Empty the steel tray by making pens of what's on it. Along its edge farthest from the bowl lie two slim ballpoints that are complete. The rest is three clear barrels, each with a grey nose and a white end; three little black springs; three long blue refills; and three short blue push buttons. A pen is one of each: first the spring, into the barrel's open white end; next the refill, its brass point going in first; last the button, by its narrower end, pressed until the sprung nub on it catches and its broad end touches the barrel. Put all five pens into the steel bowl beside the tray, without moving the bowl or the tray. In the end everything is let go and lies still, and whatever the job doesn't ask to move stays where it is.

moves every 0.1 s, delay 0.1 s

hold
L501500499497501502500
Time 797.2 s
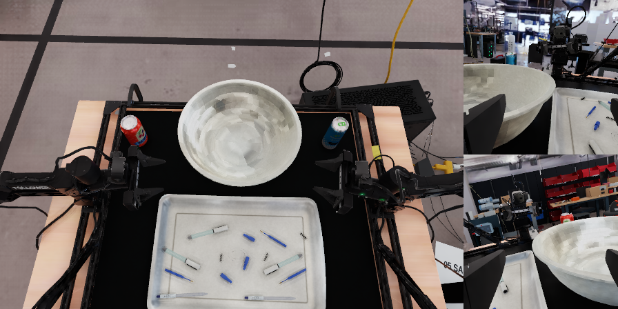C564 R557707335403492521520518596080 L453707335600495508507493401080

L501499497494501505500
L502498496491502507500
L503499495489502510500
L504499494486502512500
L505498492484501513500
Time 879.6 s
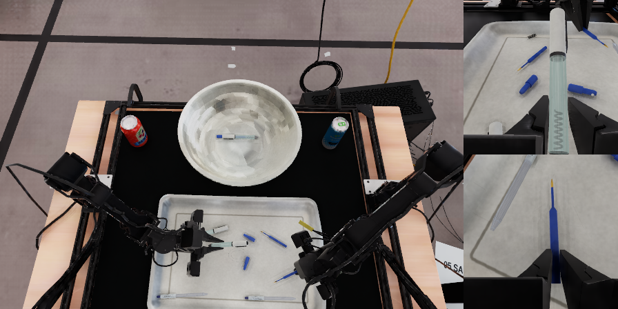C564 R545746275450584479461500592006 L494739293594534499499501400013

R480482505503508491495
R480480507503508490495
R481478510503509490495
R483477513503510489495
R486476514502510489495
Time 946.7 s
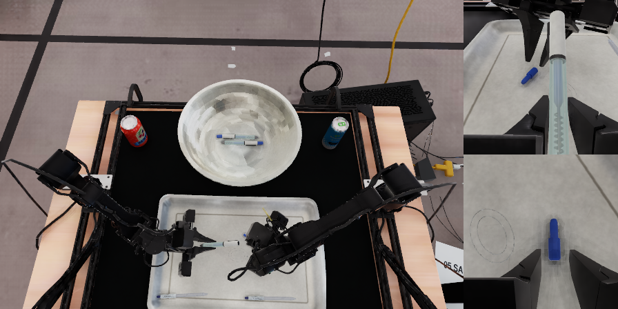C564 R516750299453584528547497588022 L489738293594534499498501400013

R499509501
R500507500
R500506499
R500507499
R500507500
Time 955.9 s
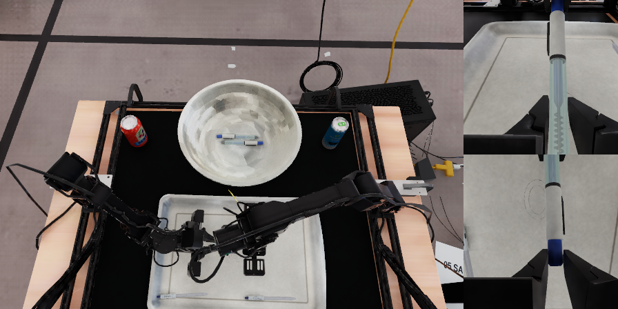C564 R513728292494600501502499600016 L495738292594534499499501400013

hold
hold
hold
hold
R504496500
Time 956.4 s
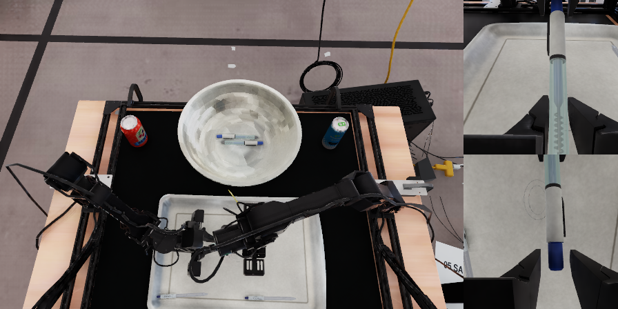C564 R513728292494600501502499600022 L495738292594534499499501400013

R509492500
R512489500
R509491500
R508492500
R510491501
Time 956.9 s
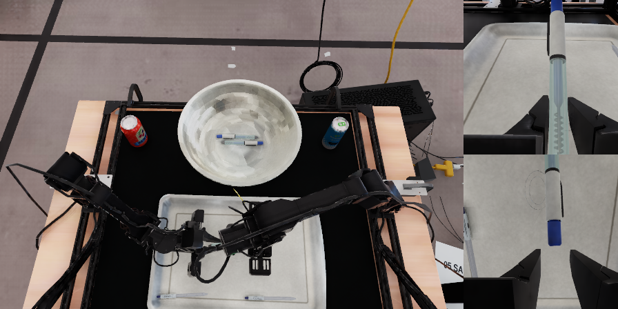C564 R517724292494600501501499600022 L495738292594534499499501400013

R511490500
R509492500
R504496500
hold
hold
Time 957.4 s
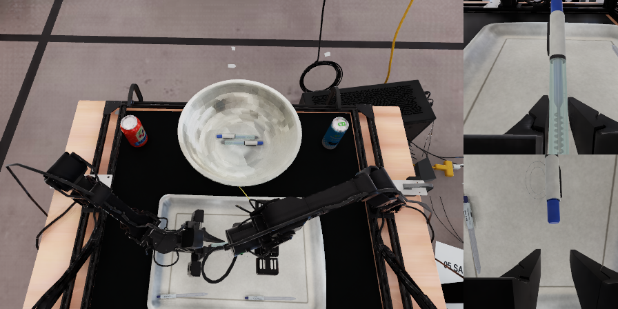C564 R520721292494600501501499600022 L495738292594534499499501400013

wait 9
R500504496
R499514482500499502500
R500528465501498504500
R503539450501497506500
R509544444501497507500
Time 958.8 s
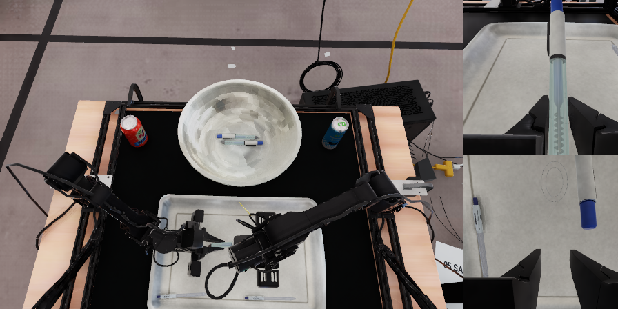C564 R520728283490599501500499600022 L495738292594534499499501400013

R515546443500497507500
R518542449500498506500
R518534460499498505500
R513521477499499503500
R505509491
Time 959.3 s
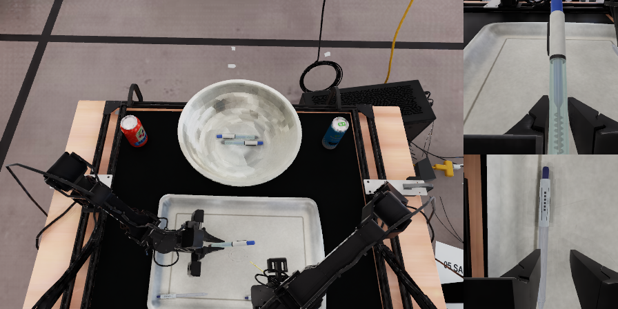C564 R528747259479598501495498600022 L495738292594534499499501400013

R501502498
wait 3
L502499501
L506497504501500501490
L512494506502500502490
L518489510502500503490
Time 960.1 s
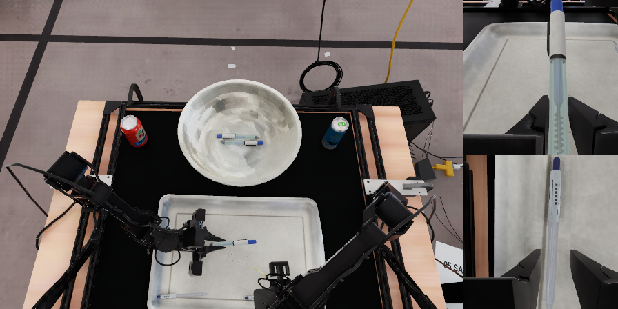C564 R529749258479598501495498600022 L496738293594535499499502400013

L523484515502500504490
L525480520501500505490
L525476523501500505490
L524472528501500505490
L521469533501500506490
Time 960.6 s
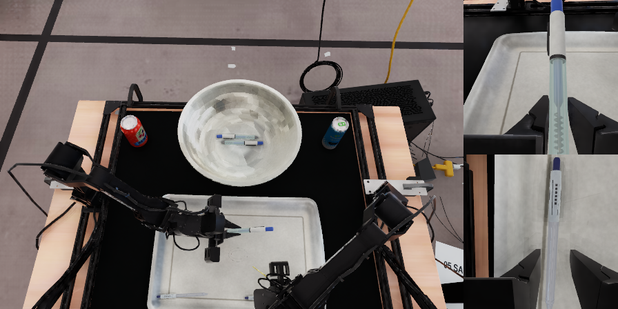C564 R529749258479598501495498600022 L508729302591542501499504400013

L517465536501500506490
L512463538500500506490
L506461539499500505490
L501462538499500505490
L496463536499500505490
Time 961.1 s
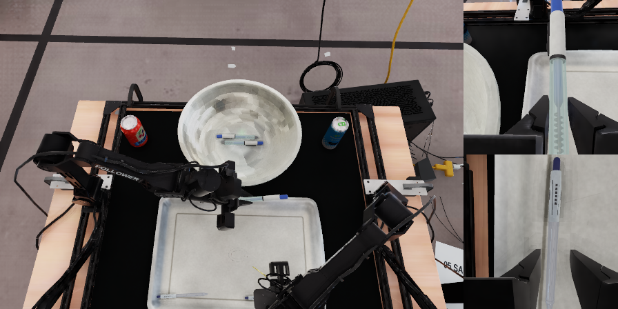C564 R529749258479598501495498600022 L514712321586552501499503400013

L492467532498500504490
L490470527498500503490
L490475521498500502490
L491481515
L494488509
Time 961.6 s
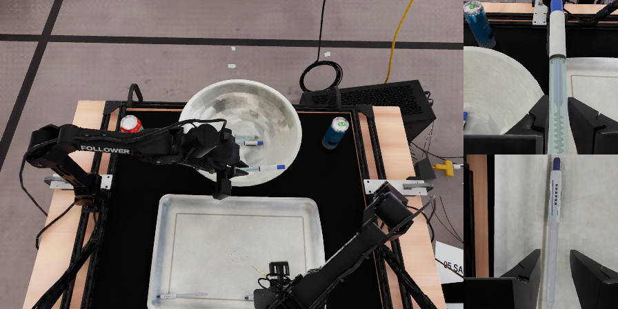C564 R529749258479598501495498600022 L511697335582557500500500400013

L498495504
hold
hold
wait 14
L503512509501500503490
L508540533502500508490
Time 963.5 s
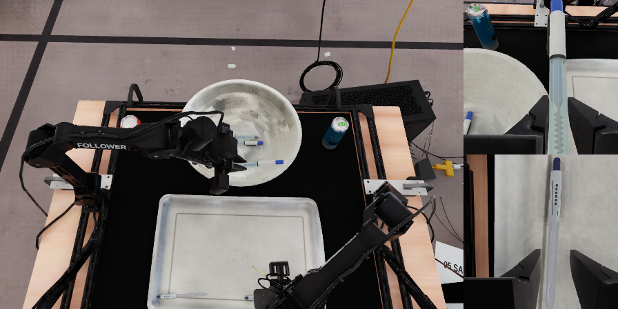C564 R529749258479598501495498600022 L510696337582557499499500400013

L509575563503500513490
L499600582502500516490
L484605583500500515490
L475589570498500512490
L479559543497500507490
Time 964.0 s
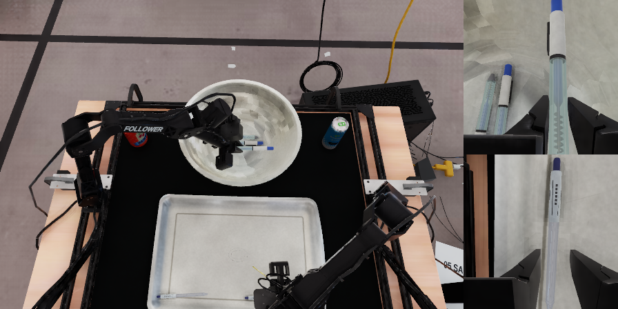C564 R529749258478598501495498600022 L507735369568574500499501400013

L490525517498500503490
L498505503
hold
hold
hold
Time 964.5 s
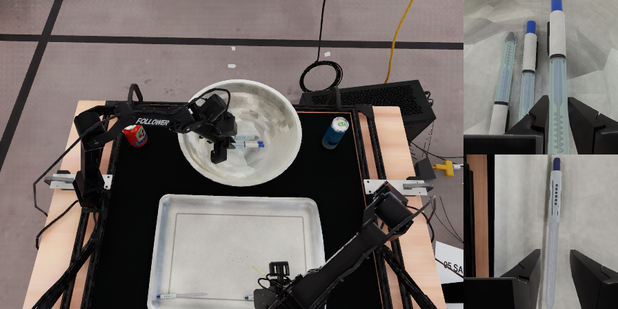C564 R529749258478598501495498600022 L503746377564576498499499400013

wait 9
R495505500500502500500 L500504500
R491509500501504500500 L500508499
R492508500501505500500 L500509500
R496508499 L500510500
R499508500 L500511501
R500507500 L500510500
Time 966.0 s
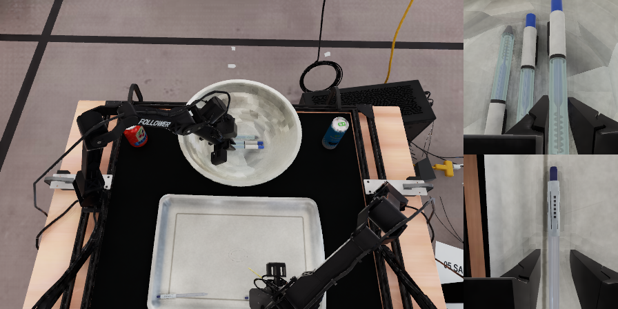C564 R526752258478598503501497600022 L503750377564576498499499400013

R500506500 L500508500
R500506500 L500508500
R500506500 L500509500
R500504500 L500505500
R501502501 L500502500
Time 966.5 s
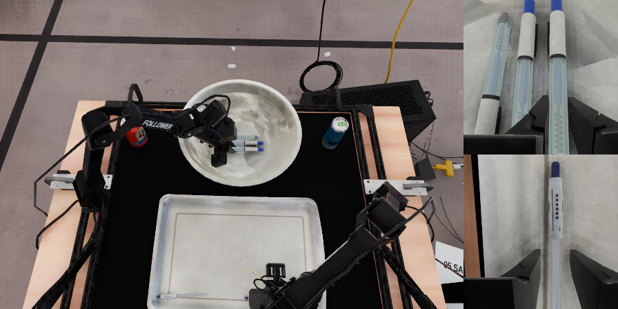C564 R526755258478598503501497600022 L503754376564576498499499400013

R501502501500500499478 L500501500500500500514
R501503501500500499478 L500500500500500500508
R500502501500500500488 L500500500500500500506
R501502501501500499492
R501502501501500499492
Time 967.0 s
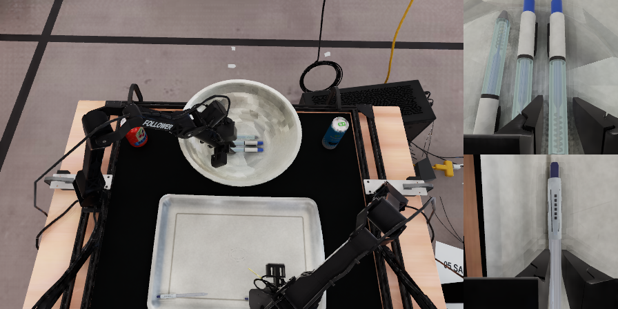C564 R526755258478597502501498600008 L503754376564576498499499400021

R500501500500500500492
R501498500 L500494500
R501495501 L500488500
R501493501 L500484500
R499493500 L500488500
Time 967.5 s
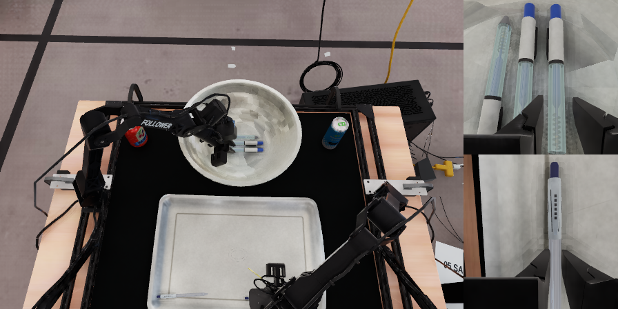C564 R526754258479598503501497600008 L503751376564577498499499400021

R498492499 L501494501
R499492498
R499492499
R499492498
R499492498
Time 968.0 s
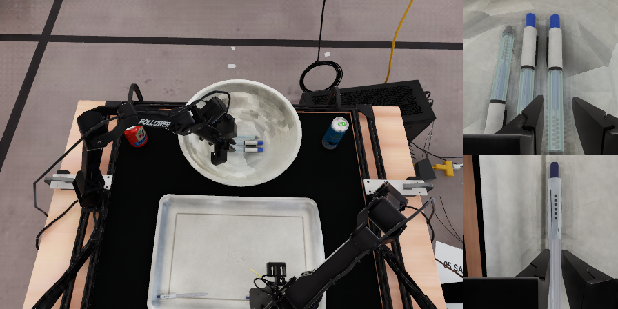C564 R526752258479598503501497600008 L504749377564576498499499400021

R499492498
R499494499
R499496499
R499497499
R499497499
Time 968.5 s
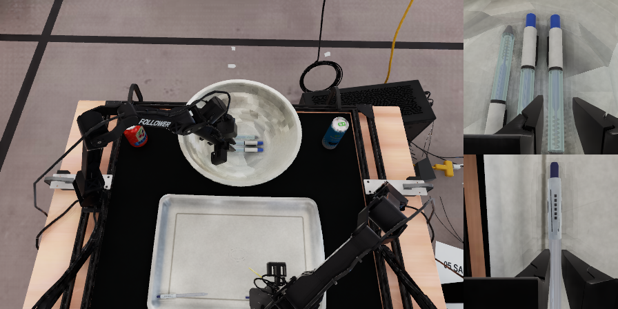C564 R526751258479598503501497600008 L504749377564576498499499400021

R499497499
R499498499
R499498500
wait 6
L503495496
L509479486
L516458474
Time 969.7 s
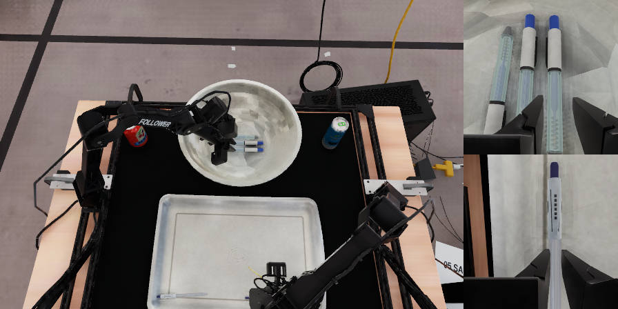C564 R526750258479598503501498600008 L504748375564577498499499400021

L518441461
L515432452
L507429449
L499434452
L493446461
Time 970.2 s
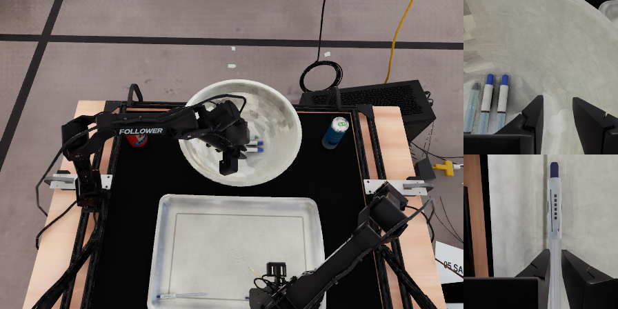C564 R526750258479598503501498600008 L511718354564577498498499400021

L493466476
L497486491
L499497499
hold
hold
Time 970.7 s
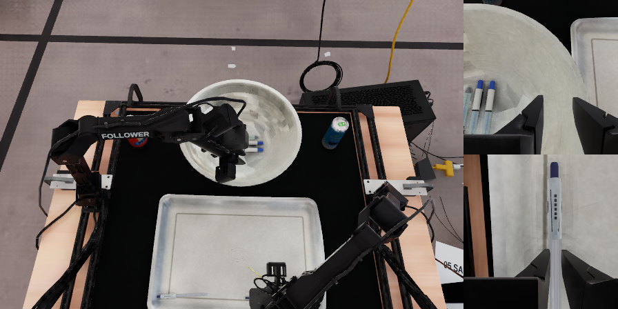C564 R526750258479598503501498600008 L510706346564577499499499400021

hold
L500502496
L501509481498500503500
L500518461495501507500
L498526442493501510500
L493533428493501512500
L485539417494500514500
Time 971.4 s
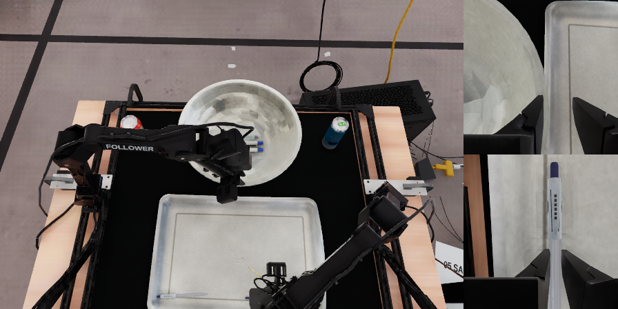C564 R526750258479598503501498600008 L509713329556582493498493400021

L475541411496500515500
L464542411498499515500
L455542413501499514500
L448541420503499513500
L444538430505499511500
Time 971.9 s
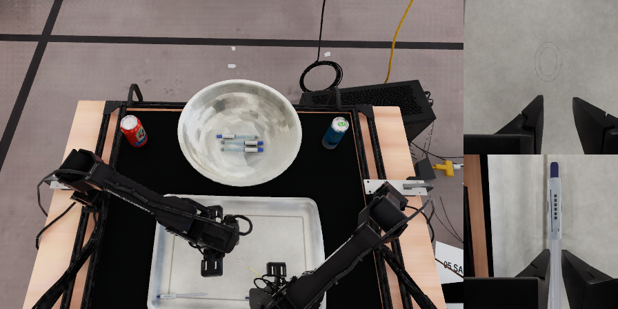C564 R526750258479598503501498600008 L492733286535593491501490400021

L443533441506499509500
L447528453506499506500
L454522465506499504500
L464516476505499502500
L478510487503500501500
